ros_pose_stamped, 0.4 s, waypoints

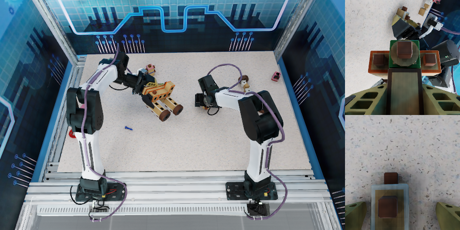R 431 -163 17, 50 -2 -87, -4 -100 0, 75. L 407 86 162, -8 -90 -43, 36 -42 83, 31. Camera -165 -2 933, 49 1 -87, -1 -100 -2
right_pose: {position: {x: 0.4308, y: -0.1634, z: 0.0169}, orientation: {x: 0.966, y: -0.020, z: 0.258, w: 0.007}}
right_gripper: {position: 0.0752}
left_pose: {position: {x: 0.4072, y: 0.0860, z: 0.1618}, orientation: {x: 0.833, y: 0.135, z: -0.132, w: 0.519}}
left_gripper: {position: 0.0311}

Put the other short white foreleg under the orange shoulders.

right_pose: {position: {x: 0.4297, y: -0.1633, z: 0.0194}, orientation: {x: 0.965, y: -0.027, z: 0.259, w: 0.006}}
right_gripper: {position: 0.0754}
left_pose: {position: {x: 0.4074, y: 0.0862, z: 0.1616}, orientation: {x: 0.833, y: 0.135, z: -0.132, w: 0.519}}
left_gripper: {position: 0.0177}
